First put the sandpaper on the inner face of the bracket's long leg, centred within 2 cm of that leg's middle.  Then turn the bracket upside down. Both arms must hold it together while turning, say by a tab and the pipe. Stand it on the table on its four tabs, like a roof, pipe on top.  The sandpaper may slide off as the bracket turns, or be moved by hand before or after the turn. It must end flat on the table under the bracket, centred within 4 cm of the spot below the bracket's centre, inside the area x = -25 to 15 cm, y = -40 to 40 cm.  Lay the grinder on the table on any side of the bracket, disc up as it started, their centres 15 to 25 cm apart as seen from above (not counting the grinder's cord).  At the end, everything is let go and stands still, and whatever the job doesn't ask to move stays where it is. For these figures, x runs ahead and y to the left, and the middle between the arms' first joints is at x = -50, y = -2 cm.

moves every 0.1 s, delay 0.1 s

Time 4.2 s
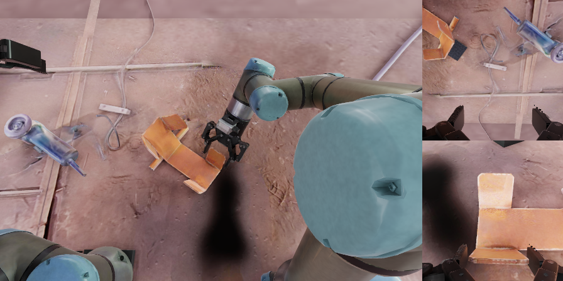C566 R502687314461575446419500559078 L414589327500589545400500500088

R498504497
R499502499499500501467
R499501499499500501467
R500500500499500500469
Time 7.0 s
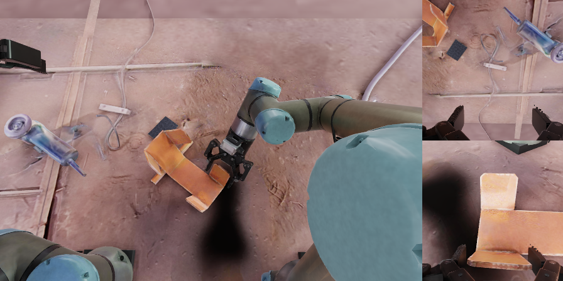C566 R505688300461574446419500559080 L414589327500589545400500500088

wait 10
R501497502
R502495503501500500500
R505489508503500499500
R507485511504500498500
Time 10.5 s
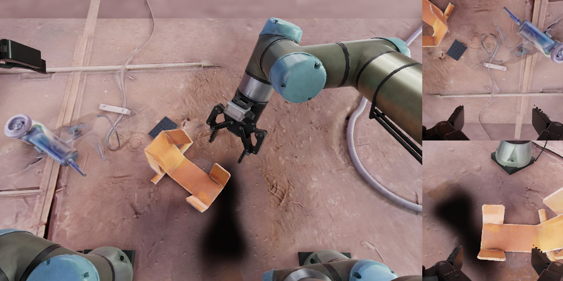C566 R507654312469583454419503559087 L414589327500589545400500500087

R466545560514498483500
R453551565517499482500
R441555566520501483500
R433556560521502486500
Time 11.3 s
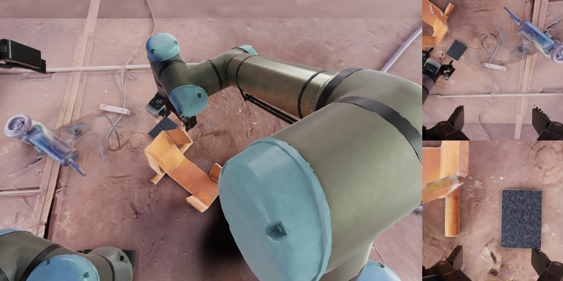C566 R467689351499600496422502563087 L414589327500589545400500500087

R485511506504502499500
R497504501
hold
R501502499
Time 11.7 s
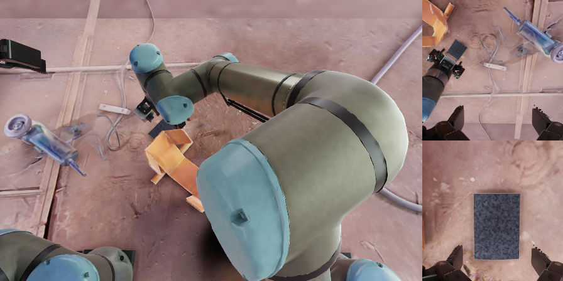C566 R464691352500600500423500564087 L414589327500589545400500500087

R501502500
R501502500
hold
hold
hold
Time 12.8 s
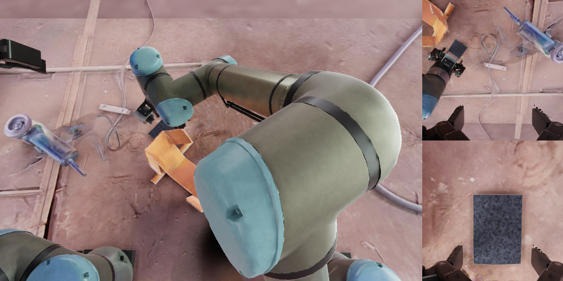C566 R463693352500600500423500564086 L414589327500589545400500500087

R500500500500500500462
R499500500500500500477
R500500500500500500487
R500500500500500500487
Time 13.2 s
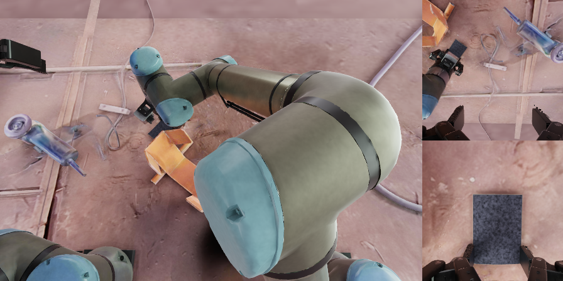C566 R463693352500600500423500564061 L414589327500589545400500500087

R500499500500500500487
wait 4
R499489503
R498478506
R497459512
R498449515
R498442514500499500490
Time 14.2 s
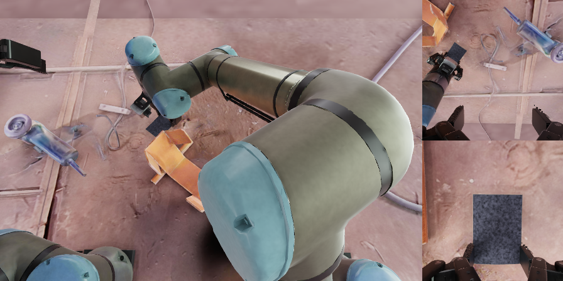C566 R463681355500600500423501564061 L414589327500589545400500500087

R499443512
R505448494500492500490
R511453478501487500490
R516458460500481500490
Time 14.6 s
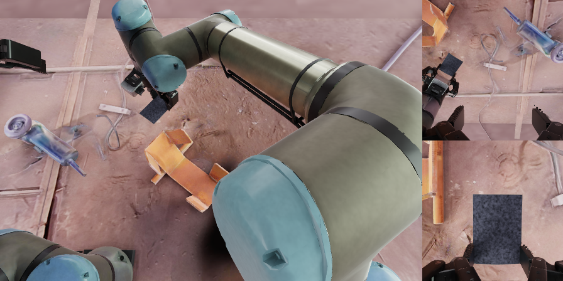C566 R464662354500600500418501557061 L414589327500589545400500500087

R517460455500481500490
R518460452500479500490
R517460452500479501490
R517461452500479500490
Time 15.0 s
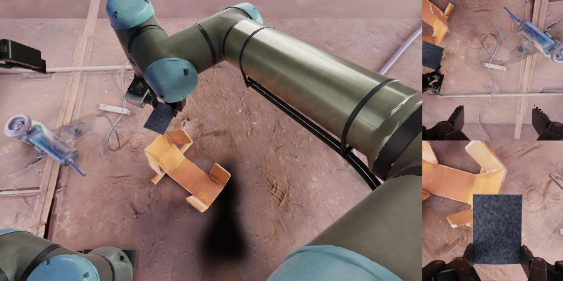C566 R470647337500600500406500534061 L414589327500589545400500500087

R518462451500480500490
R517464454500481500490
R516465458500482500490
R510477472500488500490
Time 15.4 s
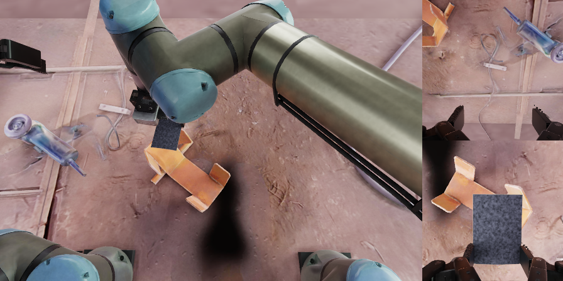C566 R476633321500600500401500510061 L414589327500589545400500500087

R506488484500493500490
R502498496
R501500498
hold
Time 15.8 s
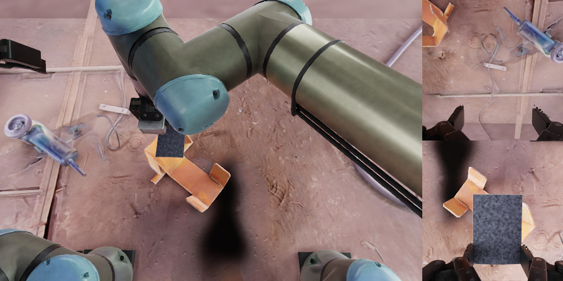C566 R478630317500600500400500504061 L414589327500589545400500500087

hold
R500503500500499500490
R499511500500495500490
R498523499500489500490
R498536498500483500490
R499545496500479500490
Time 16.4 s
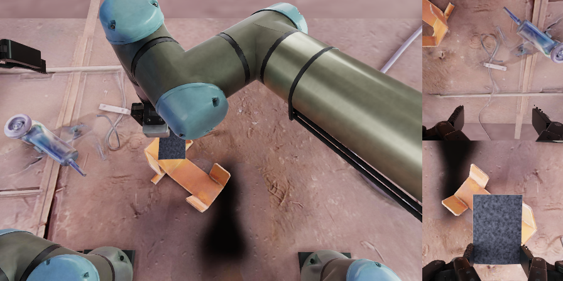C566 R477637316500600500400500493061 L414589327500589545400500500087

R500551495500475500490
R502555492500473500490
R503556489500471500490
R505556485500471500490
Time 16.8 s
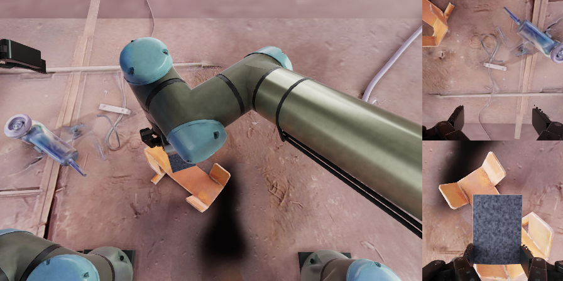C566 R478656314500600500408500461061 L414589327500589545400500500087

R507554483499472500490
R508549483499474500490
R509543484500476500490
R508535485500480500490
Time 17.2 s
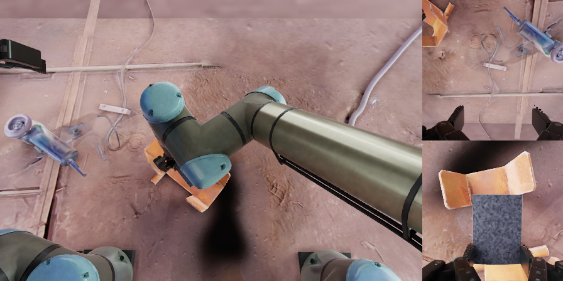C566 R480674308500600500427500432061 L414589327500589545400500500087

R507526487500484499490
R504516492500490499490
R502508496500496500490
R501503499
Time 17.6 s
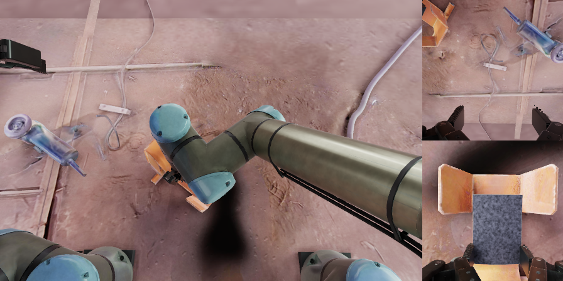C566 R482681305500600500438500422061 L414589327500589545400500500087

hold
hold
hold
R500504499
R500507499
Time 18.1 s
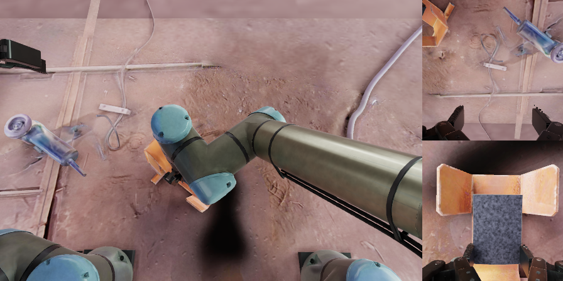C566 R482681304500600500437500422061 L414589327500589545400500500087

R500512498500499500490
R500514498
R500516497
R500515498500499500490
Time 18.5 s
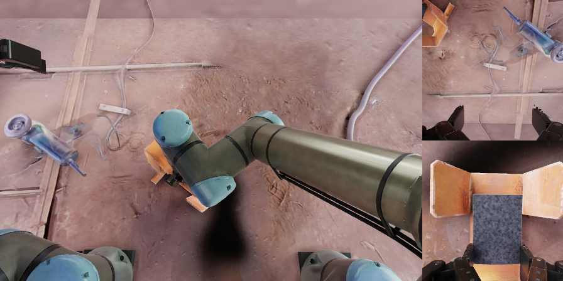C566 R482686304500600500438500422061 L414589327500589545400500500087

R500514498
R500511499
R500508499
R499506500
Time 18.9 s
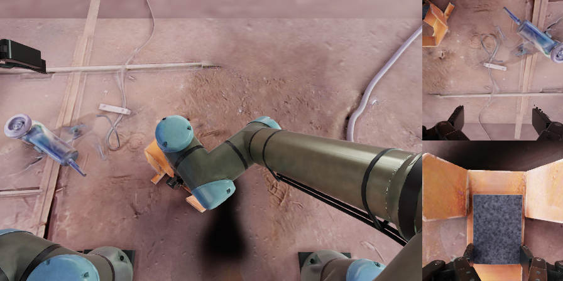C566 R482690304500600500439500421061 L414589327500589545400500500087

R499504500500500500517
R500503500500500500517
R500501500500500500517
R500501499500500499509
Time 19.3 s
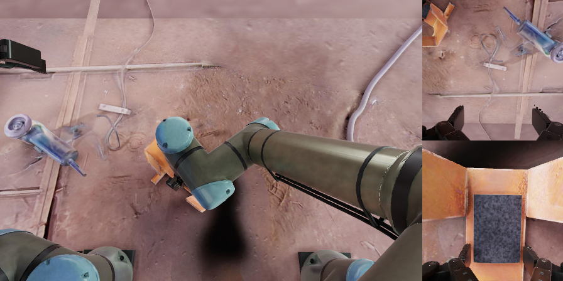C566 R482691304500600500439500421078 L414589327500589545400500500087

hold
hold
R500494501
R500488500
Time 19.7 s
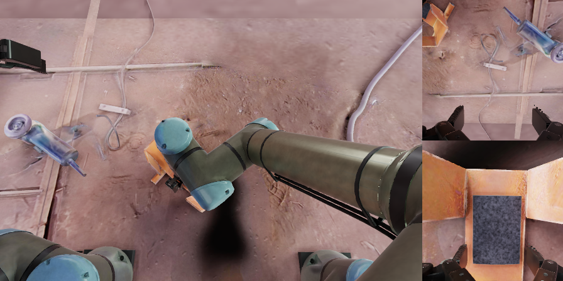C566 R482691303501600500439500421077 L414589327500589545400500500087

R500473501
R500462500
R503450502499501500500
R507446502498503500500
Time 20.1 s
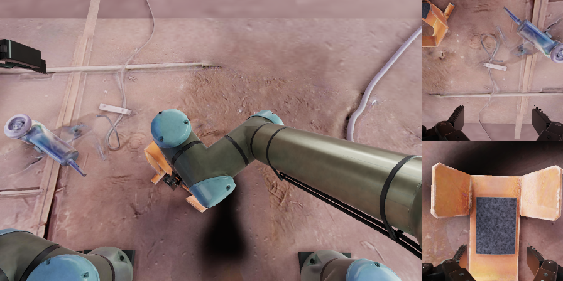C566 R483679303501600499438500421077 L414589327500589545400500500087

R510451504497504500500
R511460503496505500500
R509476503497504500500
R507484502498504500500
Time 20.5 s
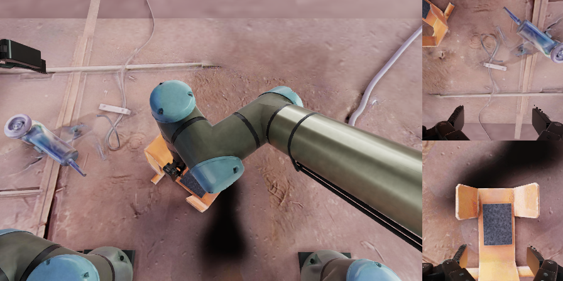C566 R486664305500600495434496425077 L414589327500589545400500500087

R503494501
R501496501
hold
hold
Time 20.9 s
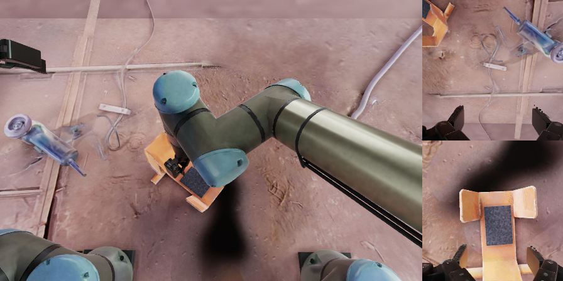C566 R487662305500600494433496426077 L414589327500589545400500500087

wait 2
R504505501497504499500
R515516503488515498500
R530530504476531497500
R541537504465546497500
R545535503458556495500
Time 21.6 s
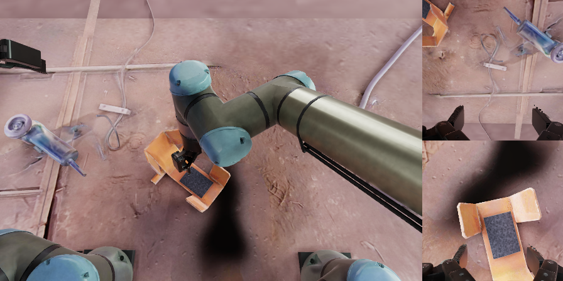C566 R496671306497595469413483455077 L414589327500589545400500500087

R543527506454562494500
R537516509453561494500
R530507514456556495500
R523500516464544496500
